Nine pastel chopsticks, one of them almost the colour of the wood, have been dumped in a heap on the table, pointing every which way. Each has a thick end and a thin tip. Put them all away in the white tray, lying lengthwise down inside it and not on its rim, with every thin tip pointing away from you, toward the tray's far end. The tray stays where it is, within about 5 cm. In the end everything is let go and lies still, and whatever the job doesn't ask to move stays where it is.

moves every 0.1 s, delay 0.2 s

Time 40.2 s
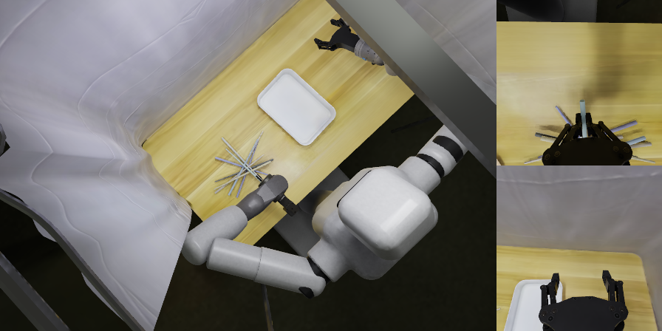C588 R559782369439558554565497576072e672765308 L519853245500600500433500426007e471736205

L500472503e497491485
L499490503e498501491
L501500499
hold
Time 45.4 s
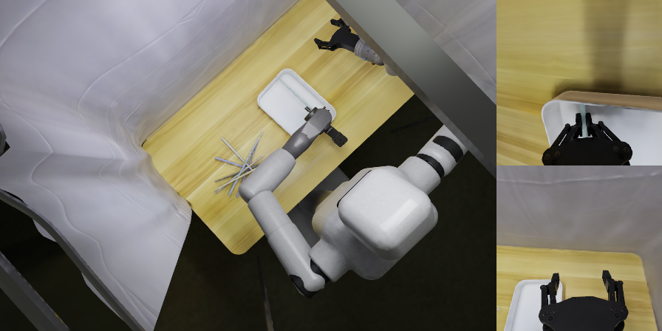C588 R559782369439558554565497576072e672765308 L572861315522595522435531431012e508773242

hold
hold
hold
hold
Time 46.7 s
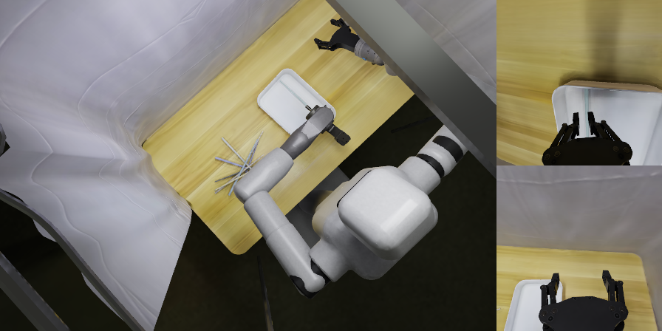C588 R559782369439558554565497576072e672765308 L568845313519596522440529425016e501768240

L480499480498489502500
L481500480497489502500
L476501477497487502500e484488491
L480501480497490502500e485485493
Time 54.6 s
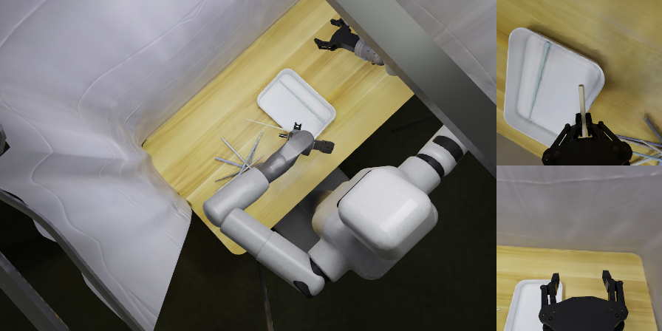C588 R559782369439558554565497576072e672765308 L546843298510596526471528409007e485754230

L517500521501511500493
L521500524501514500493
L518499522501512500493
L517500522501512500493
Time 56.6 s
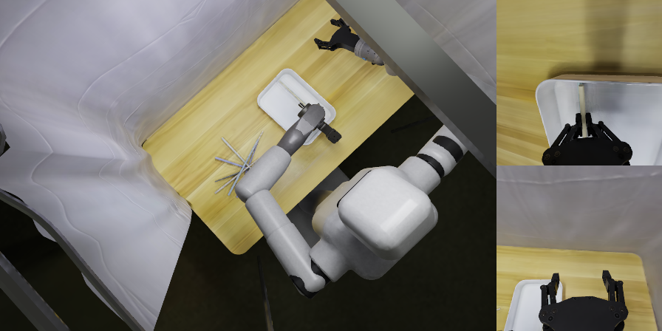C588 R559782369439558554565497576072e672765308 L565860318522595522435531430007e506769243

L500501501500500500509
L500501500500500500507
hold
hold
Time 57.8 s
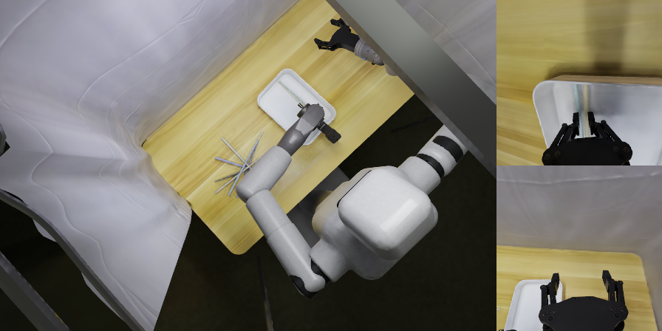C588 R559782369439558554565497576072e672765308 L565857317522595521435530430016e503766242

L483454486500508502500
L475472479499511502500
L474489478500512502500e475489483
L471499474499512503500
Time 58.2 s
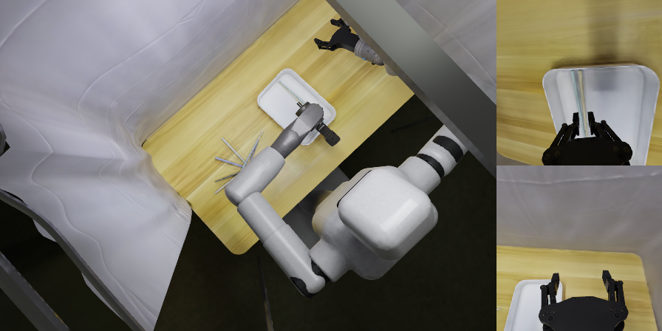C588 R559782369439558554565497576072e672765308 L560844313522596519428529437016e496761239

L481499481499508502500
L481499483499508502500
L478500478499511503500
L471500475499511504500
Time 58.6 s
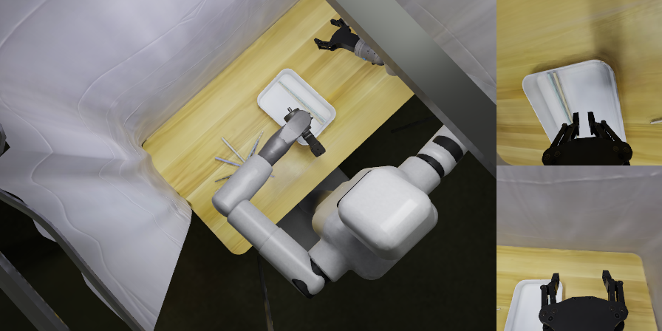C588 R559782369439558554565497576072e672765308 L551844304522597514419526448016e488757233

L481500482500508502500
L481500483500508502500
L477500478499511502500
L472500475499512503500
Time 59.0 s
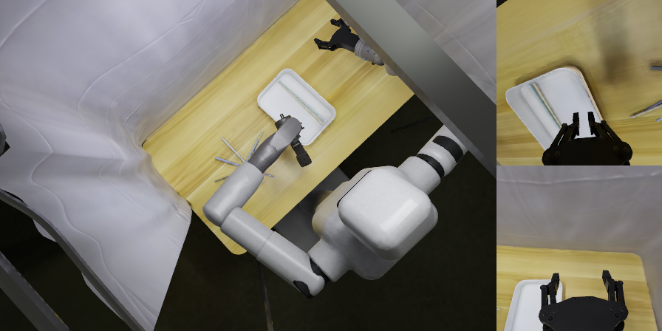C588 R559782369439558554565497576072e672765308 L542844296520597511411522459016e482754227

L481499483500508502500
L482499482500508502500
L477500478500511503500
L472501474500511503500
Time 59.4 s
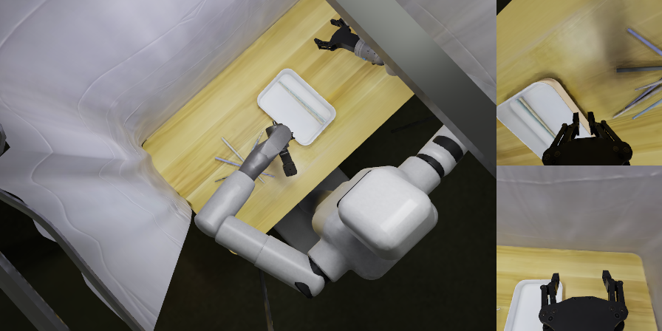C588 R559782369439558554565497576072e672765308 L533844287518598507406519473016e478751220

L482499482500507502500
L482499482500508502500
L478499479500511503500
L472501474500511503500
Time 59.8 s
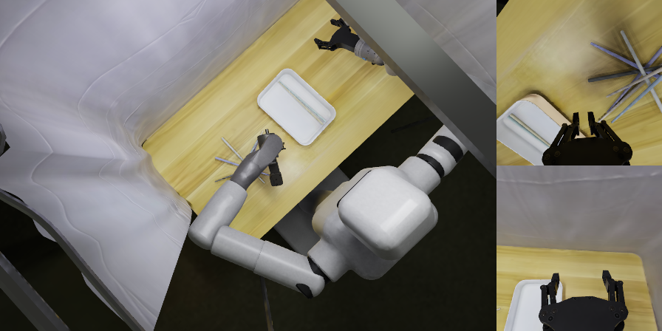C588 R559782369439558554565497576072e672765308 L522845278514599505402515489016e473748211

L482500482500508502500
L482500482500508502500
L479499479501511502500
L474500474500511502500
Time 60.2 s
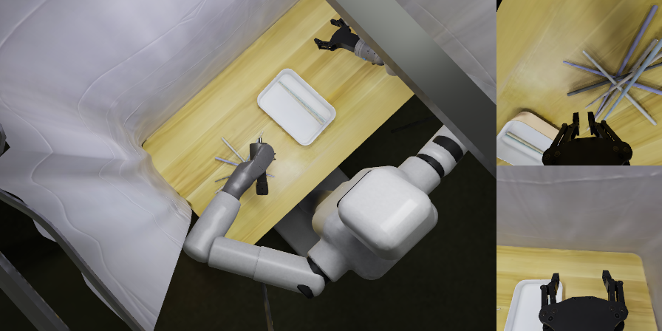C588 R559782369439558554565497576072e672765308 L515845271511599503401511501016e471747204

L483500482500507501500
L483500482501507502500e497485485
L479500478501511502500e497481482
L472499474500512503500
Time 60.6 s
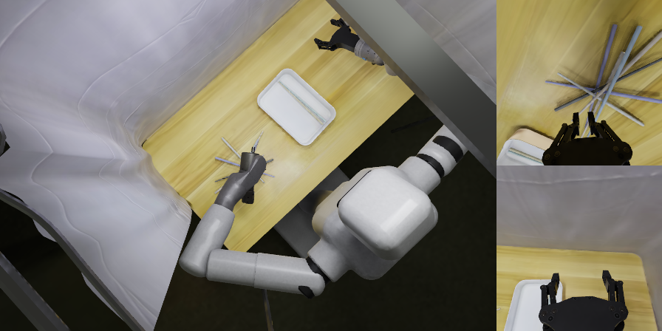C588 R559782369439558554565497576072e672765308 L506846263509600503401509515016e469745195

L481499482500507502500
L483500482501507502500
L480500480502510502500e500478485
L479500478501509501500e501477485
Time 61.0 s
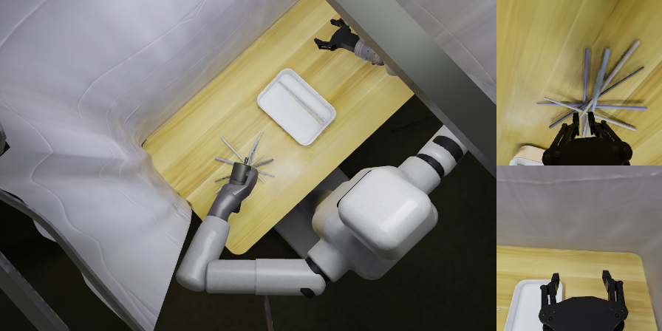C588 R559782369439558554565497576072e672765308 L496846253506600503405504531016e469738187

L480498483501508502500
L490499490501504501500
L494503494501503501500
L494506494501504501500
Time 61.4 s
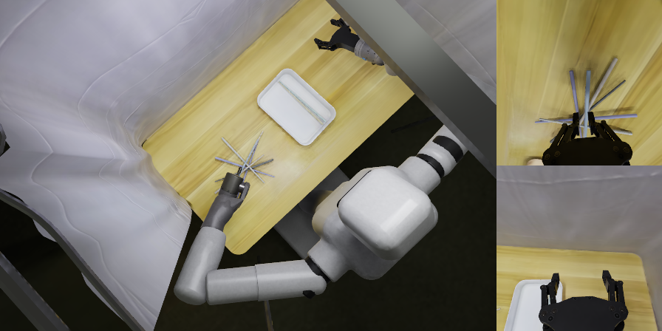C588 R559782369439558554565497576072e672765308 L490847247504600503408502539016e469734183

L494507493500503500500
L494506495500502500500
L494504497e500508491
L495504497501502500500e501510489
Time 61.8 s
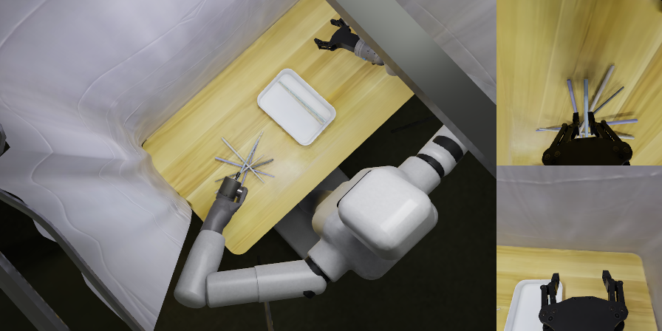C588 R559782369439558554565497576072e672765308 L487849244503600504410501544016e469734180

L497505496
L497504496500502500500
L496503497
L498501499
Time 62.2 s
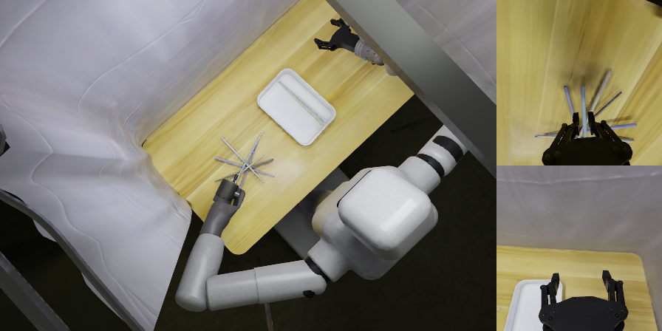C588 R559782369439558554565497576072e672765308 L486851243503600504411501546016e469736178

L499500502e500504496
Le500504496
hold
hold
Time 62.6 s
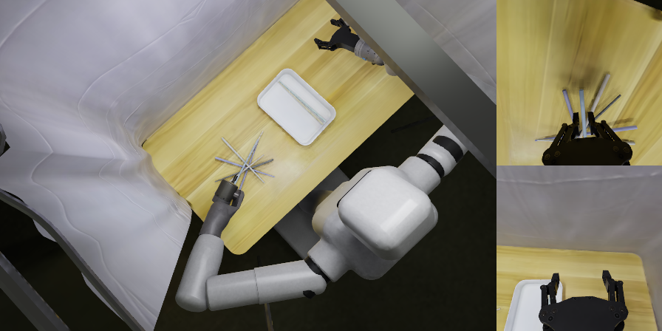C588 R559782369439558554565497576072e672765308 L485852243503600504412501547016e469737178

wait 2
L499510498
L498520496501499500500
L499521496
L501516497
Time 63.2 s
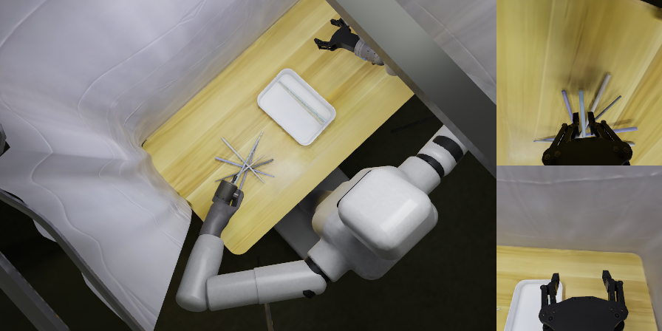C588 R559782369439558554565497576072e672765308 L484855242503600505411500546016e469738178

L501510500e501511499
L501507500e501510497
L501504500500500500495
L500503500500500500495
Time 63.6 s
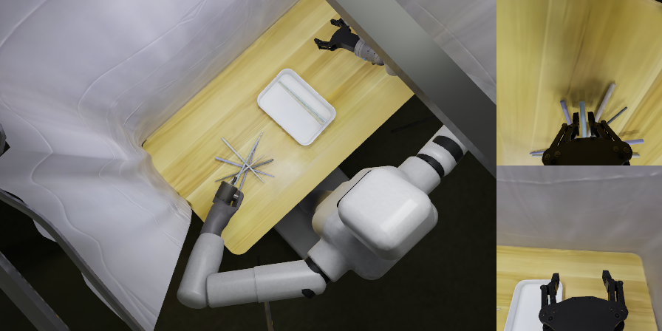C588 R559782369439558554565497576072e672765308 L485860242503600505411500546015e469742178

L500502500500500500485
L500501501500500500488
L501494501501500500493
L501488501501500500493
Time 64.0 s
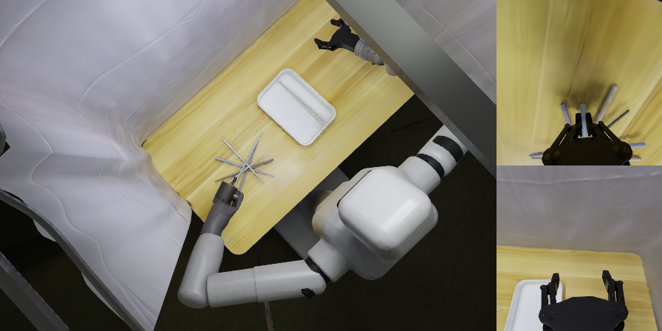C588 R559782369439558554565497576072e672765308 L484860241503600504411501546007e469742178

L500479501499501501493
L500472501498501501493
L500466502497500502493
L500464502497500502493
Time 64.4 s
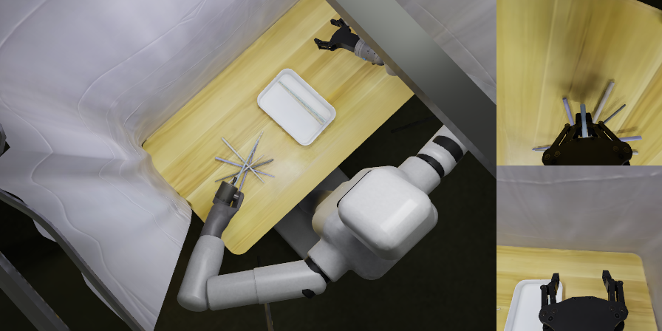C588 R559782369439558554565497576072e672765308 L485853241502600503411501546007e469739176

L501477504
L500492503
hold
hold
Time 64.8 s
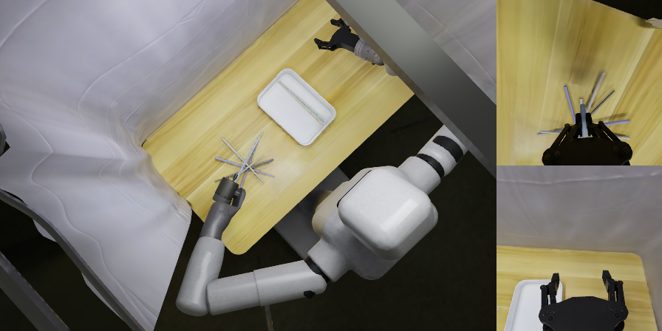C588 R559782369439558554565497576072e672765308 L484844242500600500411500546007e469737176

L512500508499495499493
L524499517498490497493
L529500525499490497493
L528501525499489497493e498511528
L527501522499490497493e499504528
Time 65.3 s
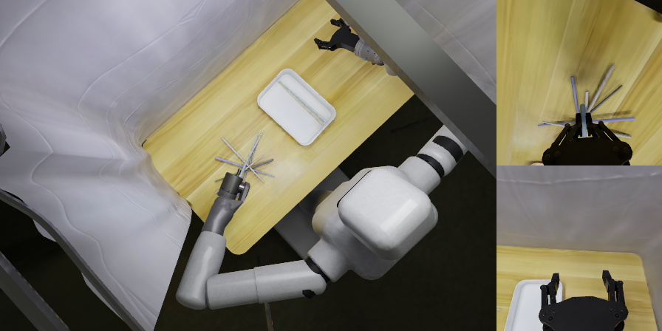C588 R559782369439558554565497576072e672765308 L492844247503600498406504535007e469739181

L523500523499490498493
L525499525500489497493
L527500525500489497493
L527500524500489497493e503490534
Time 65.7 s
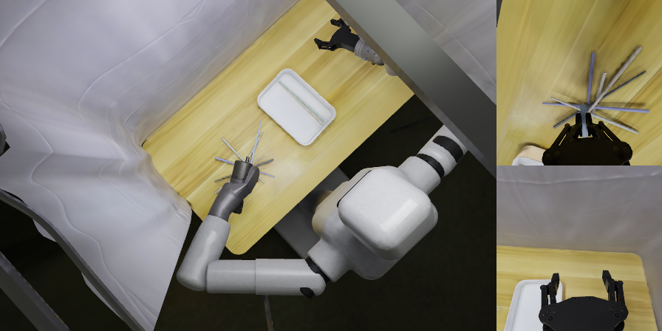C588 R559782369439558554565497576072e672765308 L505844257510599498402510516007e469742194

L527500524500489497493e505487535
L522500524500489499493
L524500524500489498493
L526500524500489497493
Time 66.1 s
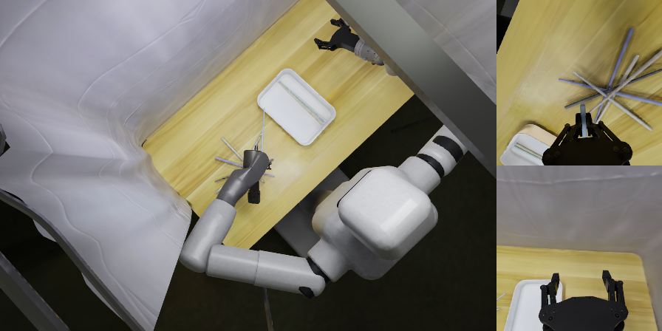C588 R559782369439558554565497576072e672765308 L516844267515599500401515499007e471741205

L527500524500489497493
L527500524501489497493
L528500524501489497493
L528500523501488497493
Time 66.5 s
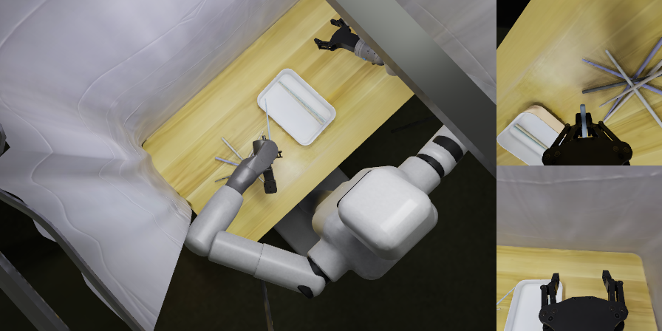C588 R559782369439558554565497576072e672765308 L527843276520598503404520483007e474743214

L529500524501488497493
L529501524500488498493
L529500524500489498493
L518500515501494499493
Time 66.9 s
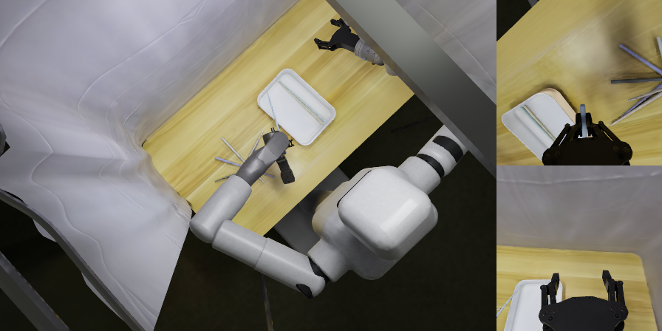C588 R559782369439558554565497576072e672765308 L539843286522597507409523466007e478746222

L517500515501493500493
L523501520500489500493
L531499523500489499493
L519500514500493499493
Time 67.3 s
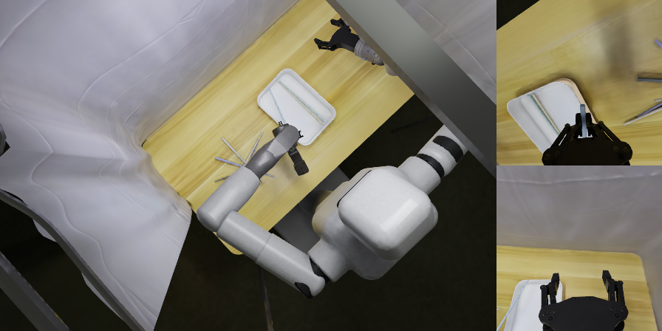C588 R559782369439558554565497576072e672765308 L547843293522597511414524454007e483749229

L519500515500493499493e512513511
L523500520500489500493
L532499524501488499493
L519500515500493499493
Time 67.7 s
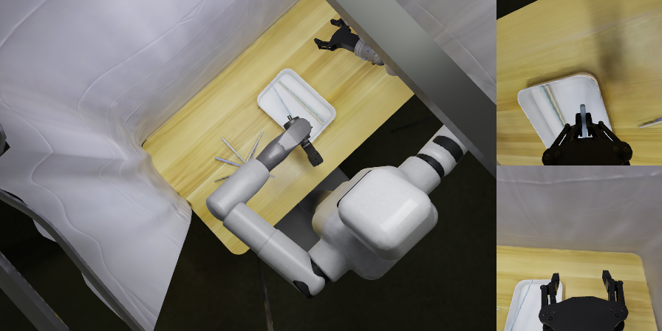C588 R559782369439558554565497576072e672765308 L556843301520597514422525443007e489753235

L518503514500493499493
L522505520500490500493
L531505522500489499493
L521516515500492500493
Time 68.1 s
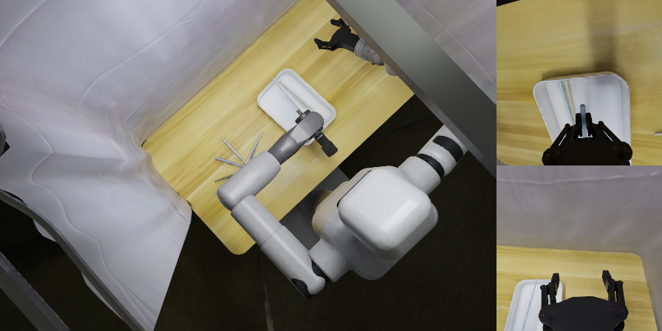C588 R559782369439558554565497576072e672765308 L563844307519597516428525435007e496757240

L510525506500496500493
L503526502
L502521501
L503513501e506516496
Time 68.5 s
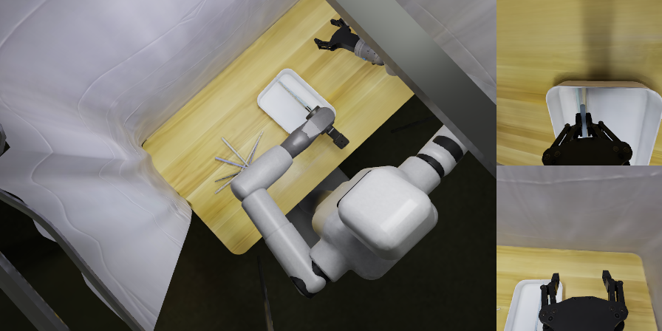C588 R559782369439558554565497576072e672765308 L569851311518597518434526430007e503762244

L502511500e504517495
L503510499
L500510499
L500509500
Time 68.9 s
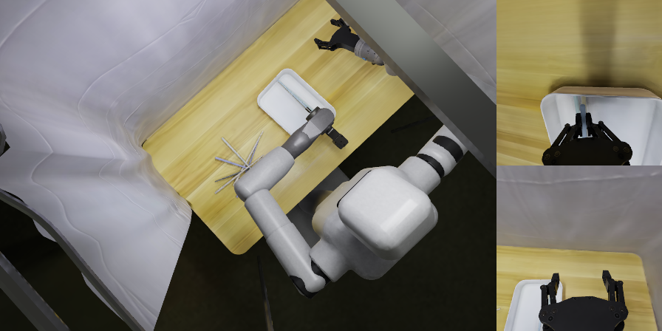C588 R559782369439558554565497576072e672765308 L569857311518597518434526430007e505767243

L500508500
L500508500
L500508500e503512495
L501506500e503513494
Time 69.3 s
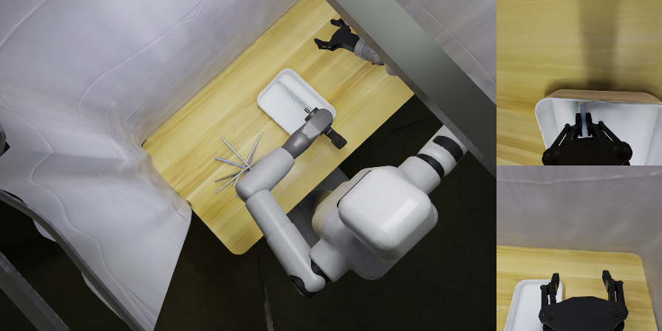C588 R559782369439558554565497576072e672765308 L569860312518597518433526430007e506770243

L502503499499499499514
L500501500500499500509
L500500500500499500507
hold
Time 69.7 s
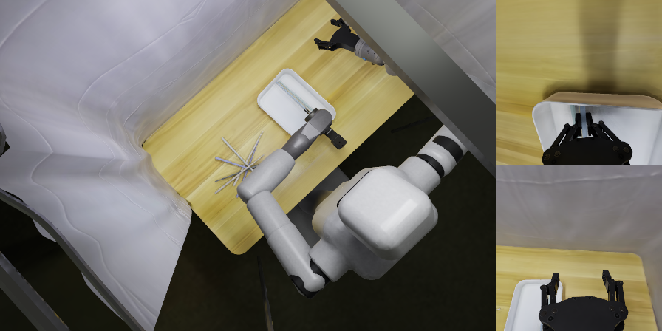C588 R559782369439558554565497576072e672765308 L569861312518597518434526430016e507772242

hold
hold
hold
hold
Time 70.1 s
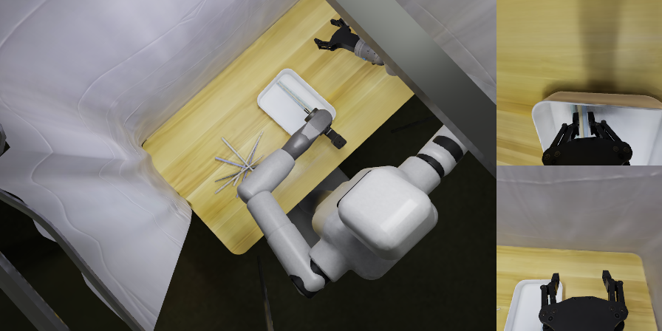C588 R559782369439558554565497576072e672765308 L569861312518597518434526429016e506771242

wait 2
L500483500
L500467500
L492456497501505500500
L484455491501509501500
L474473486501512503500
